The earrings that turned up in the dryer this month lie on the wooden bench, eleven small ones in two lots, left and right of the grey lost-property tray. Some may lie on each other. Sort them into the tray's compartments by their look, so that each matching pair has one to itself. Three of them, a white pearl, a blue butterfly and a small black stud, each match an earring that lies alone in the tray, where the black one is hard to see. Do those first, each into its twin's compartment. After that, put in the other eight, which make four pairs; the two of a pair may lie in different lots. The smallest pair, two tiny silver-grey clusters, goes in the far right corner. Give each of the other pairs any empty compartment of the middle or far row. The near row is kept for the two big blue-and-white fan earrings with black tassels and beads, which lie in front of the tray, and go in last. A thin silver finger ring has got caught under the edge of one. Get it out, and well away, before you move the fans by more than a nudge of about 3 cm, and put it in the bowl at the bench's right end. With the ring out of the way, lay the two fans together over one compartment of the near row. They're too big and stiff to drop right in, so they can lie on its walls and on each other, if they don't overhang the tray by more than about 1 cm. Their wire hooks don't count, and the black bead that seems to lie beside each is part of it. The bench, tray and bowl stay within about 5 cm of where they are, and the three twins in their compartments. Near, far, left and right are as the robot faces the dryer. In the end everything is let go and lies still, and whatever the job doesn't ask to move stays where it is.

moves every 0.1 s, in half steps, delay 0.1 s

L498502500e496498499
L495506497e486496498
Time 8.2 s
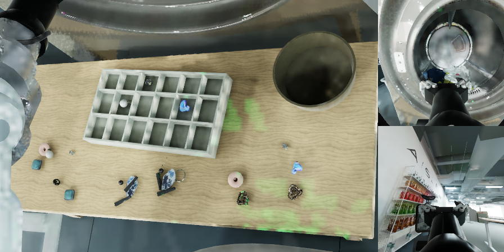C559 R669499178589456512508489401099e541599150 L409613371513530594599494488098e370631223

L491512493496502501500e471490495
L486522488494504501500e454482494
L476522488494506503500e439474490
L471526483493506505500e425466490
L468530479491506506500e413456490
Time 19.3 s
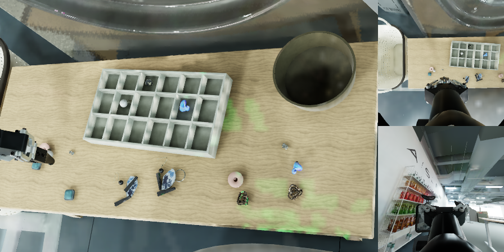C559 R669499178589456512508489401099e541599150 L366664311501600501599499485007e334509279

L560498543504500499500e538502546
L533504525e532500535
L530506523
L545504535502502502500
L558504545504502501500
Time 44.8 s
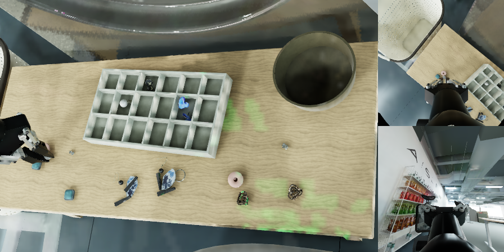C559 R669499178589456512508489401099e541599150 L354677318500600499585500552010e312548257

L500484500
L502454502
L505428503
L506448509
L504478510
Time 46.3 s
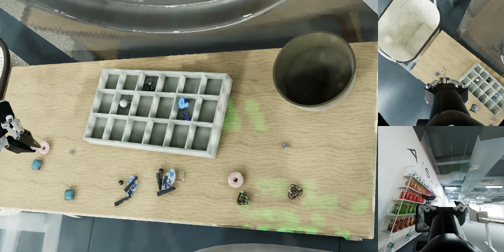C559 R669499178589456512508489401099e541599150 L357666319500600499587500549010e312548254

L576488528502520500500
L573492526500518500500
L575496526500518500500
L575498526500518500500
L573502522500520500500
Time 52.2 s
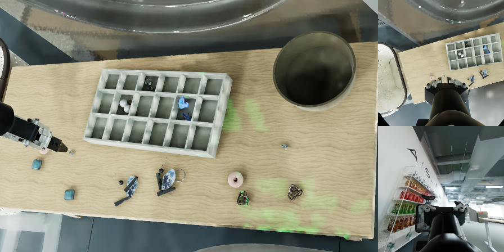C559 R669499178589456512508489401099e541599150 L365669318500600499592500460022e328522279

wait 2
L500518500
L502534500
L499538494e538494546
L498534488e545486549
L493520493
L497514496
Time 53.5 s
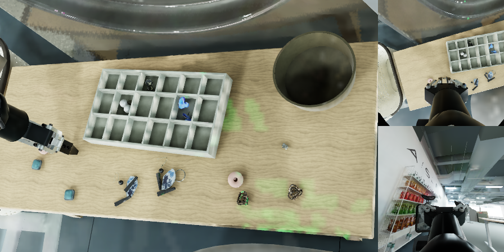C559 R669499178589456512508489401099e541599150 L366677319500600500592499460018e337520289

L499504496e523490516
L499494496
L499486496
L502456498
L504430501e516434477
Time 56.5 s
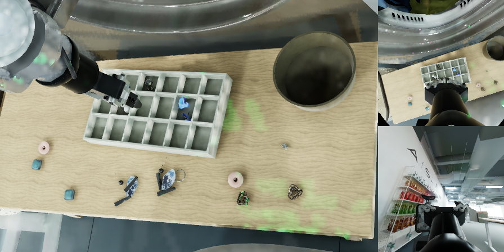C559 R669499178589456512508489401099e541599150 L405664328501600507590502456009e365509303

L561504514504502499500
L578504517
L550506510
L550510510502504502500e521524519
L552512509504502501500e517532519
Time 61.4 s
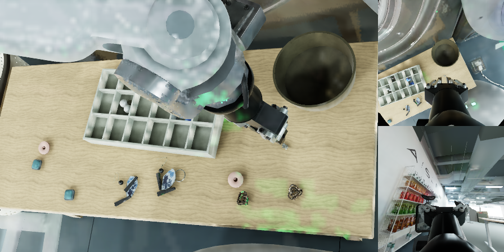C559 R669499178589456512508489401099e541599150 L456669309500600500583500445021e382540317

L505504495e492522499
Le488520500
L498504498
L496504501
hold
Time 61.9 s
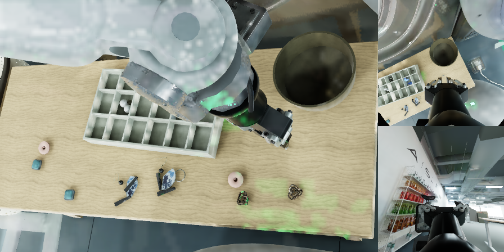C559 R669499178589456512508489401099e541599150 L456669308500600499583500445021e382543317

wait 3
L498518500
L498534500
L497536496
L499528494e498530500
L501520496e496526499
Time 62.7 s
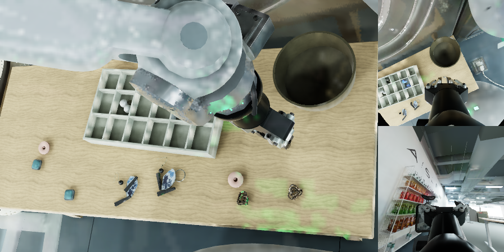C559 R669499178589456512508489401099e541599150 L456674309500600500583500445021e382546317

L501516494
L501510496
L502504500
L502502500500500498486
L502504500500500498486
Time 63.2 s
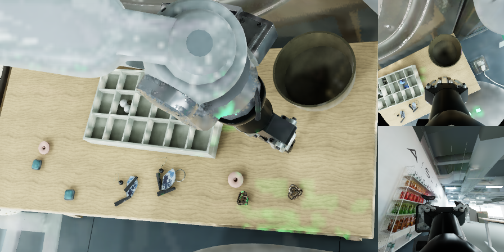C559 R669499178589456512508489401099e541599150 L456677308500600499583500444019e382549317

L500502500500498500490
L500502500
L500494500
L502486500
L502454500
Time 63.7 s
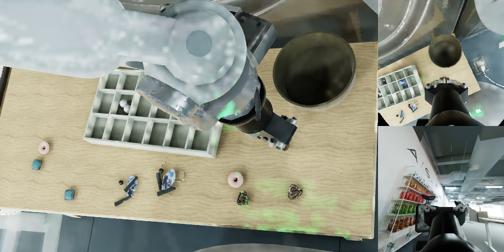C559 R669499178589456512508489401099e541599150 L456677308500600499584500445009e381549317

L504426501
L505444507
L504474511
L499494504
L500496500
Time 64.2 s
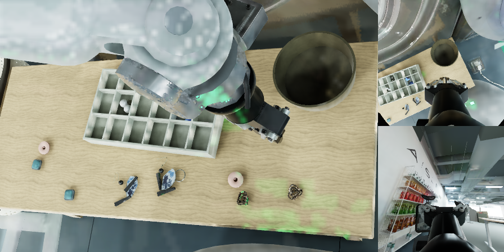C559 R669499178589456512508489401099e541599150 L456668308500600499584500445009e379544316

hold
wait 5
L483492517502492500500
L465484534506484499500
L450484549508482497500
L442488551506484497500e428500480
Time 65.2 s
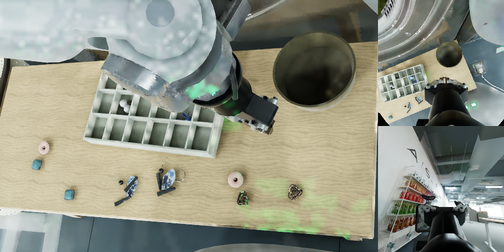C559 R669499178589456512508489401099e541599150 L452666312501600502587500450009e375542315

L449492545504486499500e438508480
L451498545504486499500
L447504546506484497500
L449506543504484497500
L450508541504484499500
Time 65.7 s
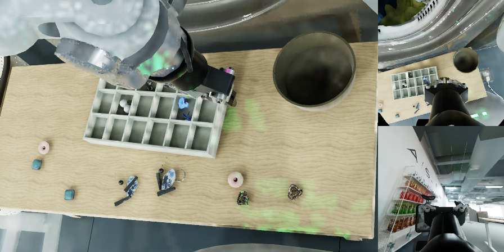C559 R669499178589456512508489401099e541599150 L440664323502600506592500461009e362542311

L456510542506486499500
L461510535506488499500
L468512526504486499500
L473514521504484499500e473522486
L478514514504486499500e476524488
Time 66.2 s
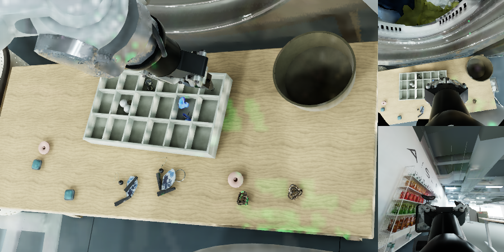C559 R669499178589456512508489401099e541599150 L432666332502599511596501472009e355543308

L486520502502492498500
L493522497
L497520496
L498520498
L498520498
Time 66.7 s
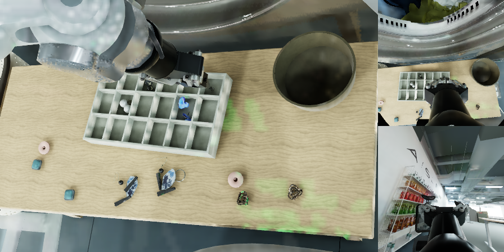C559 R669499178589456512508489401099e541599150 L430669333503599513597500477009e352547306

L497520496
L497514496498500502505
L499508496498500502505
L500506498
L500504498
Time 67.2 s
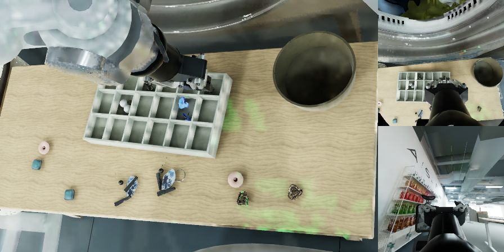C559 R669499178589456512508489401099e541599150 L430671333502599513597501477012e353548307

L498504498
L500504498
L500504498
hold
hold
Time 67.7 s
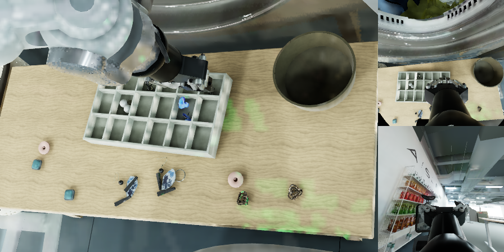C559 R669499178589456512508489401099e541599150 L430672333502599513597501477013e353548307

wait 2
L500482500
L500464500
L517448483498518500516
L534442464496532501516
L547458452498534500512
L550478447498530500505
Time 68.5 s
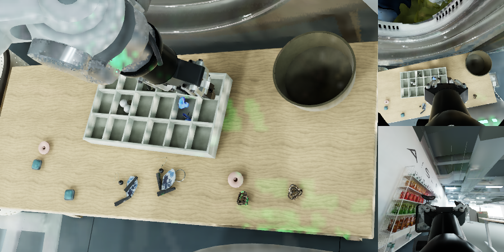C559 R669499178589456512508489401099e541599150 L433664327502600509593501464026e354544307

L547492443496528501500
L547498441496528503500
L548500439496528503500
L550504435496528501500
L548506437496528501500
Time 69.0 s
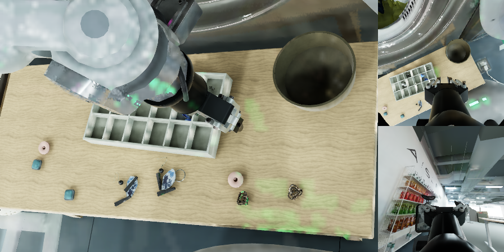C559 R669499178589456512508489401099e541599150 L443663313502600505582502443029e363543311

L547508433494528503500e567490523
L545508440494526501500e570486520
L530502462498520500500
L522504476500516502500
L520510474500514502500
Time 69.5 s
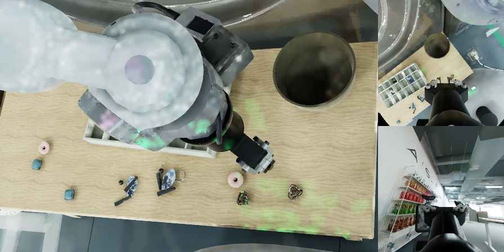C559 R669499178589456512508489401099e541599150 L452665300501600501570500429029e375542315

L520514472498514500500
L516512475498510500500e538492506
L513510482498508500500e536486506
L512504490500508502500
L511502496500508502500
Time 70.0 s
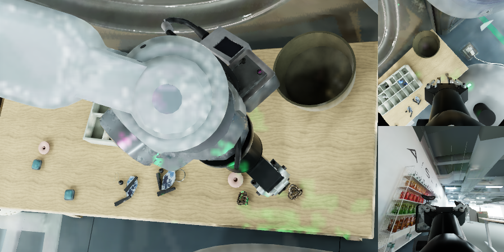C559 R669499178589456512508489401099e541599150 L455668294500600499563499423029e383542317

L509504492500506500500
L510506490500506500500
L508506486
L505504491
hold
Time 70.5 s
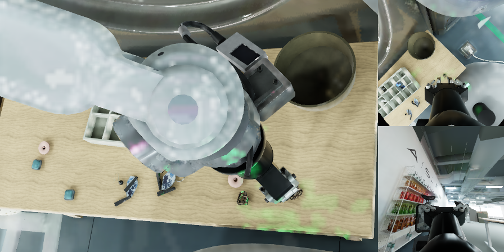C559 R669499178589456512508489401099e541599150 L457669292499600499560500420029e386543317

hold
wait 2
L504506501
L508512501
L506520501
L504526499
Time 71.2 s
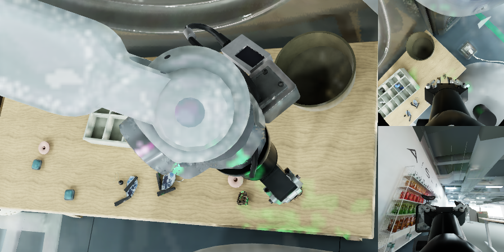C559 R669499178589456512508489401099e541599150 L458671292499600499560500420029e388544318

L500526498
L499524496
L501518496e514500502
L502514498e514496502
L502506502
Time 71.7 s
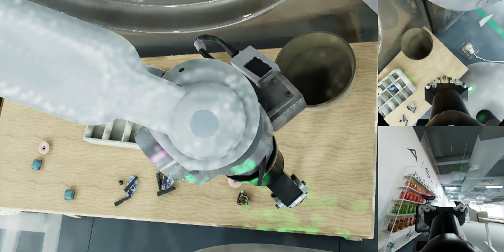C559 R669499178589456512508489401099e541599150 L458676292499600499560499420029e390547318

L503502506
L501502504500500500482
L501502504500500500482
L501502504502500500486
L500500502500500500494
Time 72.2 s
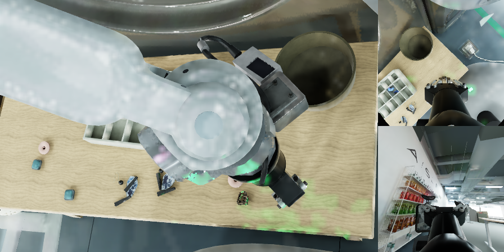C559 R669499178589456512508489401099e541599150 L459677292499600499560500420016e391547318

L500492500500500500495
L500484500500500500495
L500454502500500498505
L503426504
L504444510e491454495
